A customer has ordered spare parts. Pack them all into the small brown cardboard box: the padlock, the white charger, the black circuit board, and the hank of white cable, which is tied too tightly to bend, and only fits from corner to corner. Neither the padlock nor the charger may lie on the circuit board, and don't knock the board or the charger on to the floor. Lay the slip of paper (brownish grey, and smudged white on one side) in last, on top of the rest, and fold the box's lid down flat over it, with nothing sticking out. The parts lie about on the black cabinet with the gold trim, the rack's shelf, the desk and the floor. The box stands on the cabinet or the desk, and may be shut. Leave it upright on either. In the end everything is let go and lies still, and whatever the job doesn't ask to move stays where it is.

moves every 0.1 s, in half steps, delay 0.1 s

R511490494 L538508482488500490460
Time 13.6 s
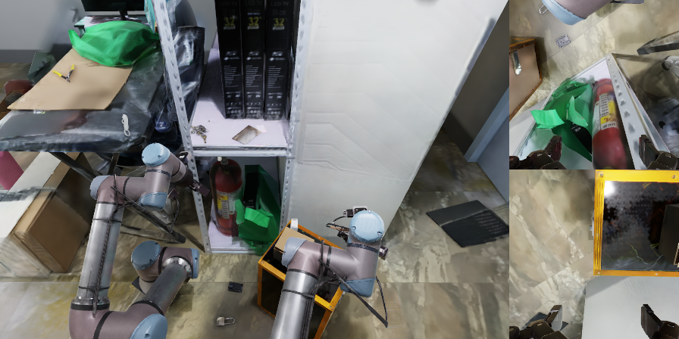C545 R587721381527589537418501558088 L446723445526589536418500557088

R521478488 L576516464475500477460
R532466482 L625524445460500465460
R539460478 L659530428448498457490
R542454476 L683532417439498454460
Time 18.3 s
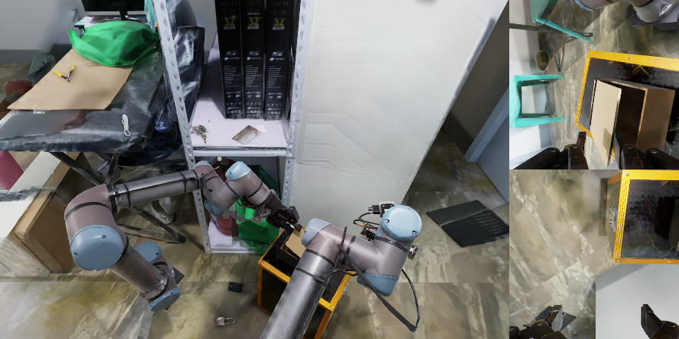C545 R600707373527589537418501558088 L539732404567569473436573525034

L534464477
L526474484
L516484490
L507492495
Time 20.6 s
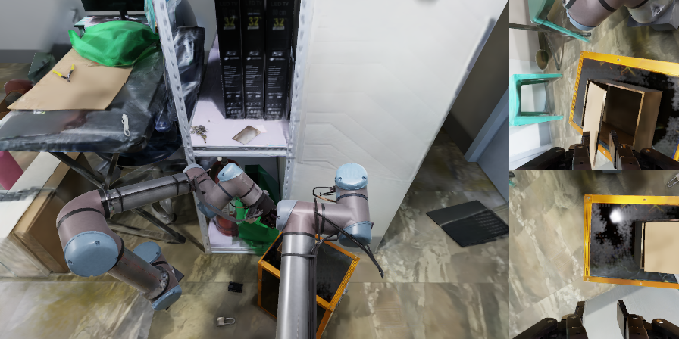C545 R574711391523596514418512555037 L532736406569567474437574524018

R316530596455502488500 L454550474490488472489
R314536592457502486500 L474552469490490472500
R315542588458502483500 L490550465492490473500
R327558575461502480500 L501544468494492477500
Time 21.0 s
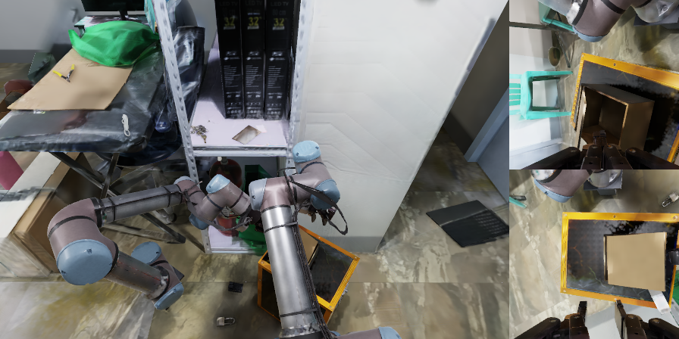C545 R553715403527596495419525552034 L527741403577559475444581518000

R342570563465502479500 L508538469495492480500
R389578540475500483500 L506528476495494487500
R431580521483500487500 L505518483497496492500
R463562509489500493500 L501510491
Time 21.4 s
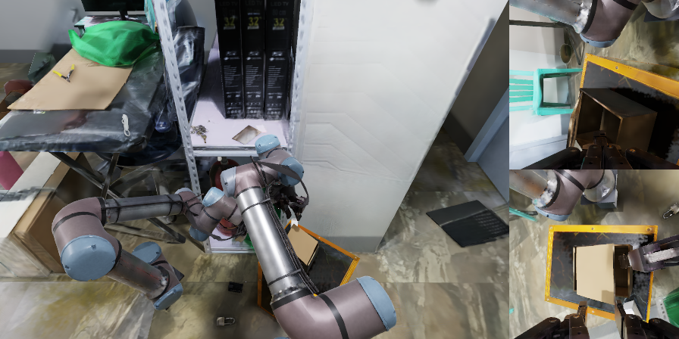C545 R534722411534592481421539548034 L527746400582551476451586515000

R484544502494500496500 L501506496
R492526501 L499504496
R496514499 L499504498
R497508499
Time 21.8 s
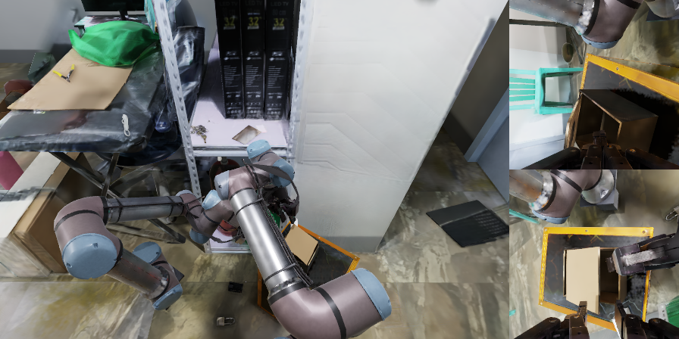C545 R531728411536591479422542547034 L528746399583550476452586514000

R500506500
hold
hold
hold
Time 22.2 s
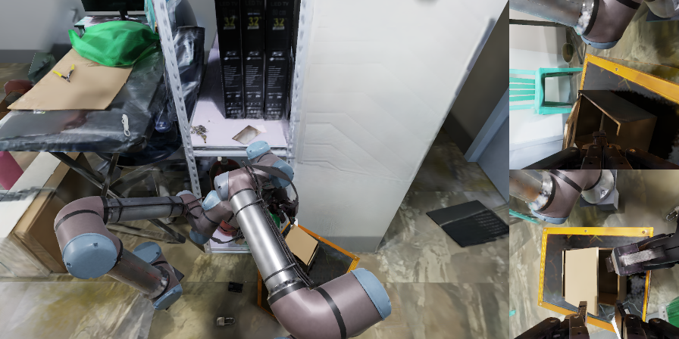C545 R531729411536591478422542547034 L528747399583550476452586514000

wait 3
R509512495 L504502499
R517528489 L508506499500502500500
R524538485 L512510498
R529544481 L516512496
R529546481 L516512496499504498500
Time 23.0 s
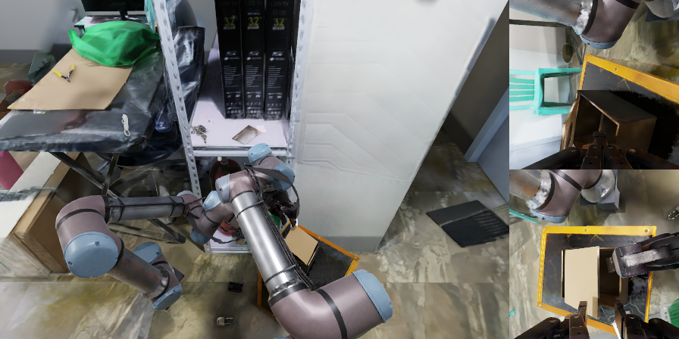C545 R533733410536591478422542547034 L528748399583551476451586514000

R530544483 L514510497
R528534484 L510508499
R527522482 L506506500
R526502482501500502500 L504502499
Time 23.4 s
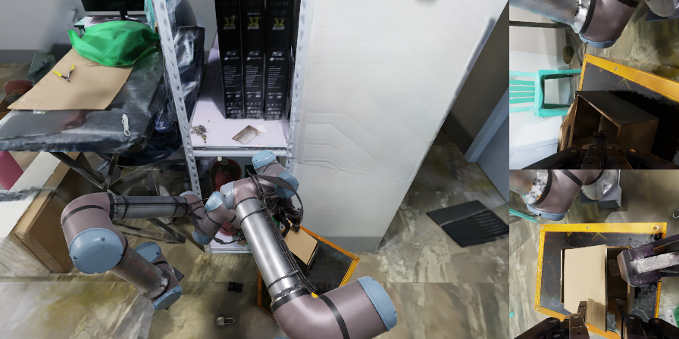C545 R536737408536591478422542547034 L530749399583550475452587514000

R524486483501500504500
R526472482504500505500
R527462480505500507500
R534454475505500509500
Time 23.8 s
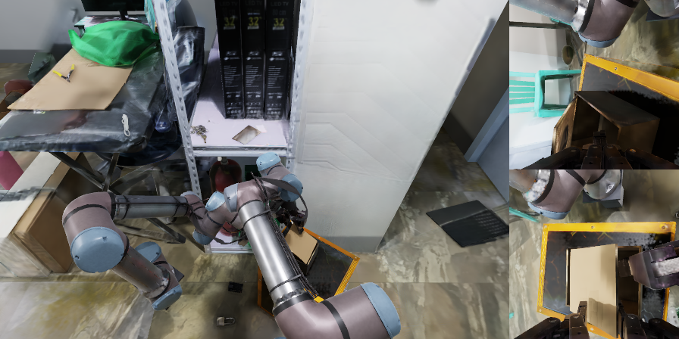C545 R539736406535591479422541547034 L530749399583550474452587515000

R539450471506500511500
R545448467507500513500
R553448464507500513500
R560452459508500512500
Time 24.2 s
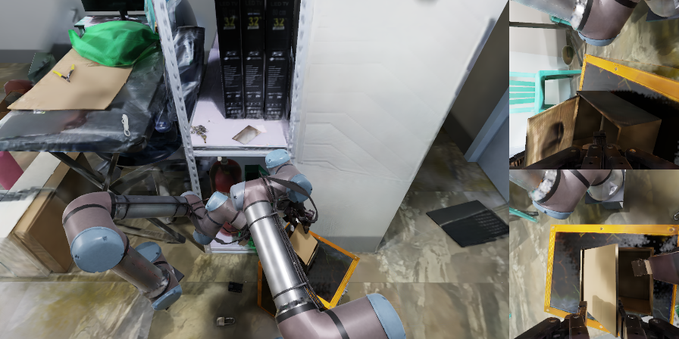C545 R544730403531593481420536548034 L530749398583550474452587515000

R564456458509500514500
R569464454509500514500
R570470454509500514500
R572480453509500514500
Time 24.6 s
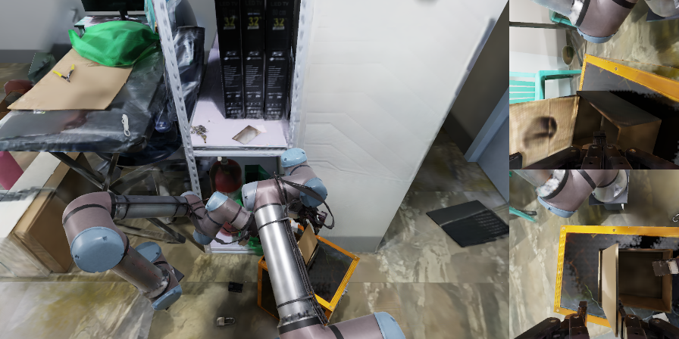C545 R551726399527595484419531549034 L530749398583550474452587514000

R572490453509500514500
R574500452509500514500
R573508455509500514500
R573518455510500516500
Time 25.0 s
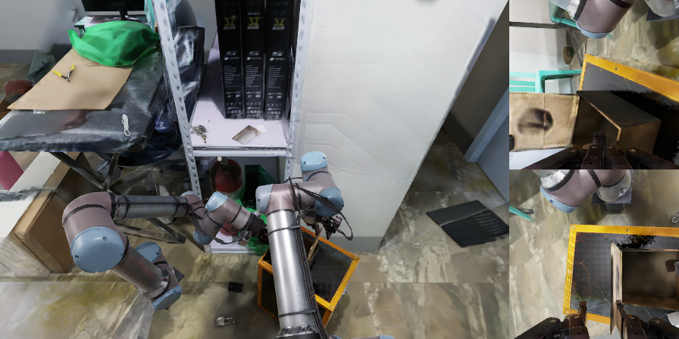C545 R560725393521597487417525550034 L530749398583550474452587515000

R572526457510500516500
R568536459510500516500
R567542461509500514500
R562550465509500514500
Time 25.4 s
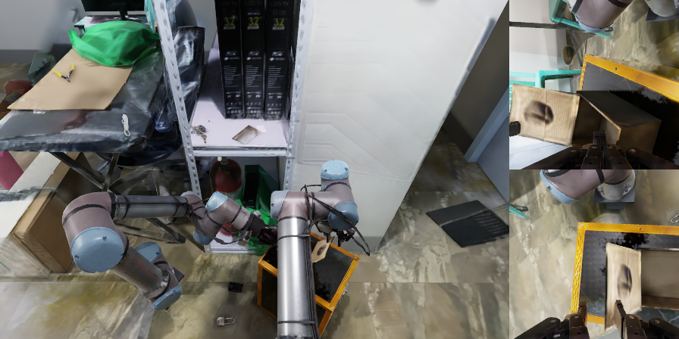C545 R569728388515598491416518551034 L530749398583550474452587515000

R558556466509500514500
R549560472509500514500
R542560476508500512500
R534558482507500513500
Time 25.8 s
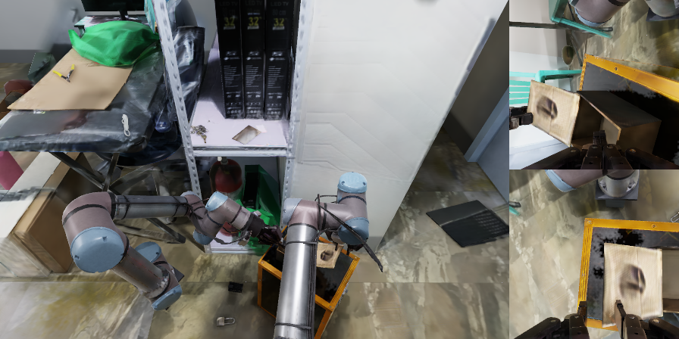C545 R576734384509599494415511551034 L530749398583550474452587515000

R529554485506500511500
R522548490505500509500
R516544492505500509500
R511532494504500505500
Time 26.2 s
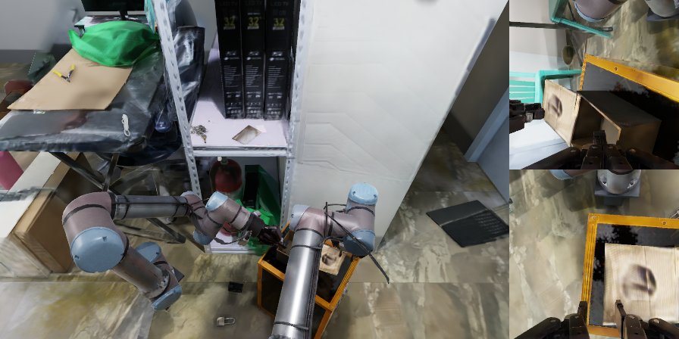C545 R580741382505600497415506552034 L530749398583550474452587515000

R505520496
R504512499
R502506499
hold
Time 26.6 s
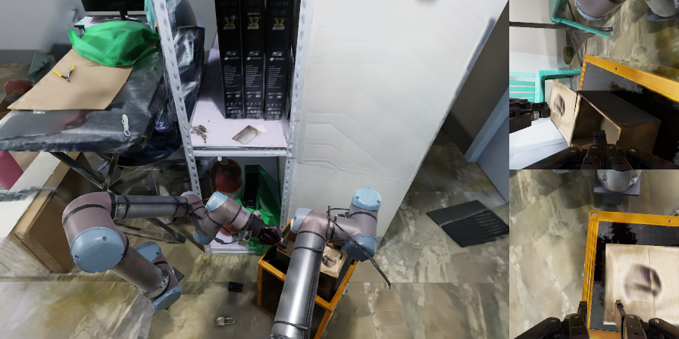C545 R581744382503600498415504552034 L530749398583550474452587515000

hold
hold
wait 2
R498480501 L485478505
R500462500 L472454510
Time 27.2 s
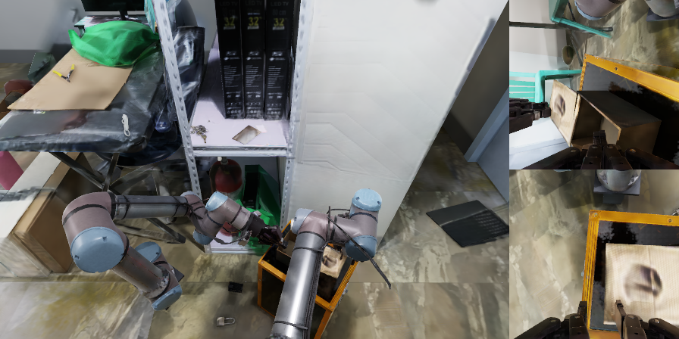C545 R581744382503600498415504552034 L530749398583550474452587515000

R516444490 L439418524503496508500
R534432482501498502500 L411388536503492514500
R558436471501496502522 L380372550504484524540
R576444462501494502522 L358366559505480532540
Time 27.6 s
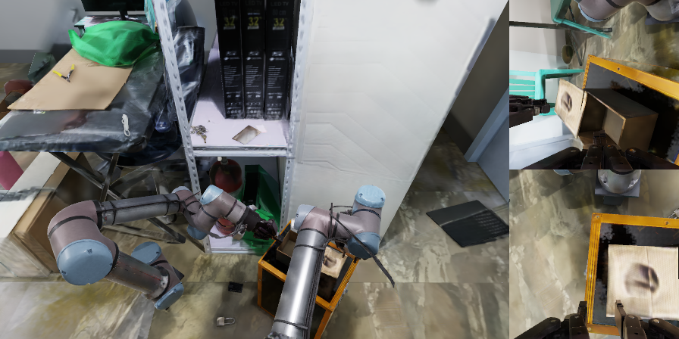C545 R582739381503600499414503552034 L524741401582552476450585514000

R584452457501492502522 L338370564506474540540
R588458456501492502522 L324374567505472545540
R588462454501492502511 L315380566506470547540
R586464456501492502500 L310384564505468549526
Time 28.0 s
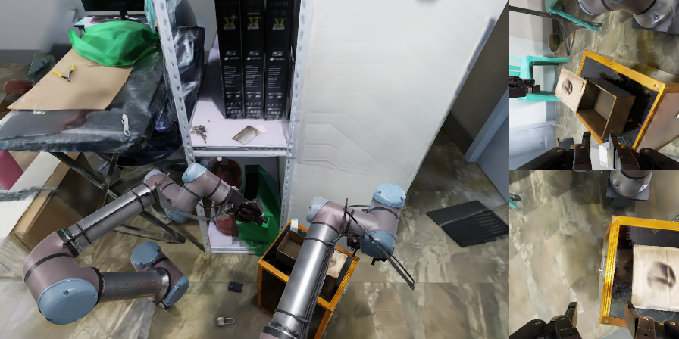C545 R593732376502600499413502549056 L504723412573567487434574510038

R583468458501492502500 L305386561505468549512
R579470459501494502500 L304388558505468549510
R573472461501494502500 L303390556504468552505
R572472464501494502500 L303390556504468552500
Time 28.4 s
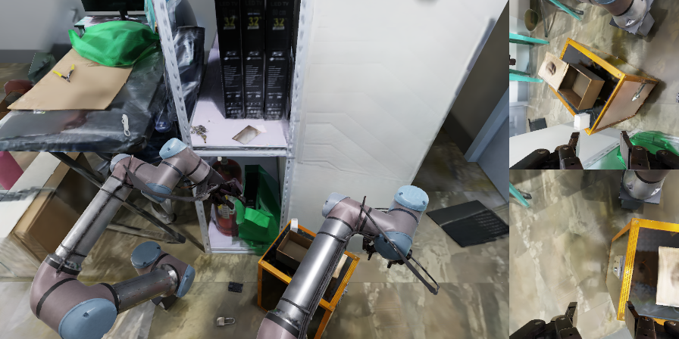C545 R603728370502600500411501546056 L481710420559581498419559501050

R566474466501494502500 L305390555503468550500
R564474466 L306390557501468551500
R561476470501494502500 L306390559500470549500
R559476470 L310390562499470549500
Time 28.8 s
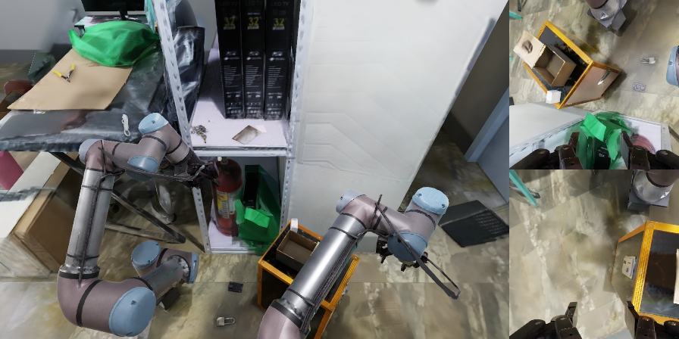C545 R611725366501600500410501544056 L457697428540591506409541490050

R545482477 L312390569495474546500
R531488485 L315392577494476543500
R516494492 L319394588490480538500
R508496497 L323398598488482532500
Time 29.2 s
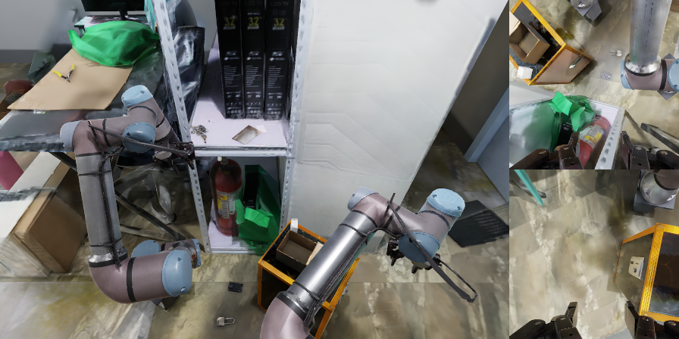C545 R616723364500600500410500543056 L438685436524597508405525480050

R504498499 L327402609488486526500
L328406619488488521500
L331412628489488517500
R496502501 L334416636490490514500
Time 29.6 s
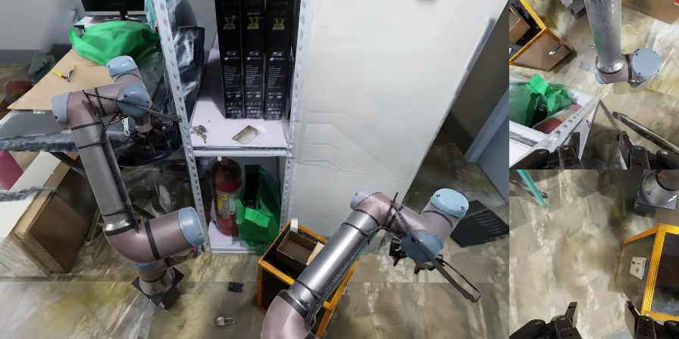C545 R617723363500600500409500542056 L417673449512599505404512473050

R496502501 L336424642492490513500
R496502501 L338430645491490512500
L337442650494490513500
L336452654496490512500
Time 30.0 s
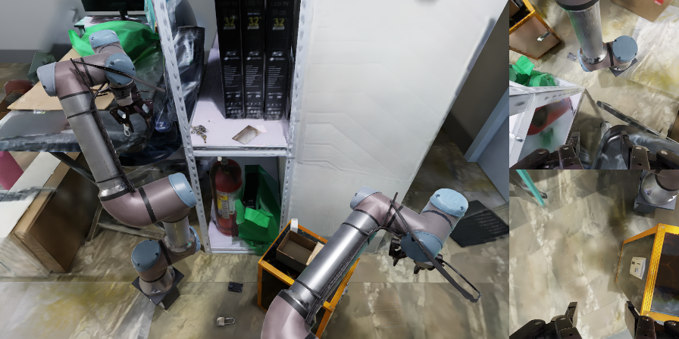C545 R617723364500600500410500543056 L397663466506600501405506469050

L349488643497490510500
L363520632499492509500
L400550595500494506500
L434568564499496504500
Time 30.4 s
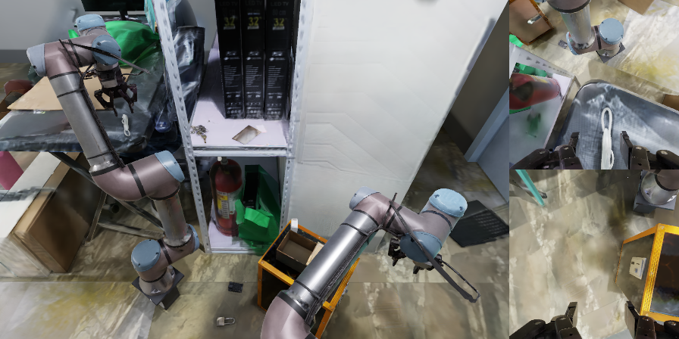C545 R616723364500600500410500543056 L379660484502600500406502465050

L463560534
L483542517
L492524507
L497512503
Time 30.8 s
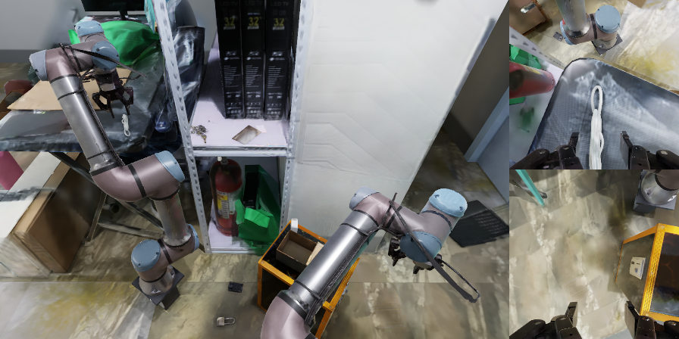C545 R617723364500600500410500543056 L373667490500600500407500464050

L498506501
hold
hold
hold
